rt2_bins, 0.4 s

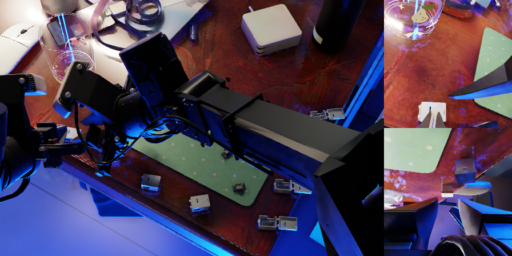R 399 142 31, 14 75 -65, -98 19 1, 26. L 391 175 43, 73 -35 -58, -17 -93 33, 0. Camera 0 1 704, 52 -2 -85, 1 -100 3

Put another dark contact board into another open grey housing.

0 128 128 128 128 129 128 181 128 128 128 128 128 128 255
